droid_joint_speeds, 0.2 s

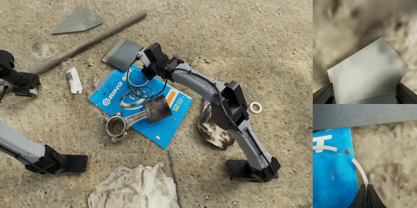R joints 45 152 129 -27 -3 -4, 460 71 25, 41 49 -77, 77 -64 0, 3. L joints 30 120 82 -48 -5 -57, 334 611 14, 0 10 -99, 100 -5 0, 62. Camera 61 0 725, 29 1 -96, 3 -100 -1

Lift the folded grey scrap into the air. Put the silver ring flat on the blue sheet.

[0.00, 0.00, 0.00, 0.00, 0.00, 0.00, 1.00, -0.01, -0.07, 0.09, -0.12, -0.03, -0.01, 0.42]
